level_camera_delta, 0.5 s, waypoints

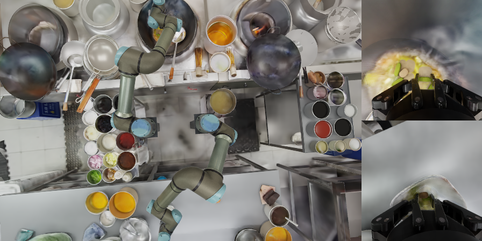R -72 1317 -667, 0 100 0, 95 -1 -31, 36. L -114 1309 843, -1 100 10, 3 -10 99, 37. Camera 1349, 3 100 4, 100 -3 0

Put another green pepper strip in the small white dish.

R504445502500498500501 L498476494500498499499
